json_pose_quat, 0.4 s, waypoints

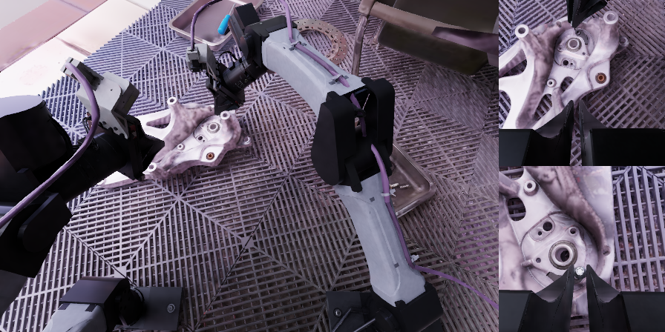R 450 102 75, -10 76 -64, 99 10 -4, 11. L 275 181 193, 80 -42 -42, -46 -89 1, 5. Camera 46 3 565, 44 2 -90, 2 -100 -1
{"right": {"position": [0.450, 0.102, 0.075], "rotation": [0.327, -0.612, -0.667, -0.271], "gripper": 0.011}, "left": {"position": [0.275, 0.181, 0.193], "rotation": [0.131, 0.820, -0.197, 0.521], "gripper": 0.005}}

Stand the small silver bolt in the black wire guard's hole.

{"right": {"position": [0.449, 0.101, 0.068], "rotation": [0.329, -0.615, -0.666, -0.266], "gripper": 0.000}}
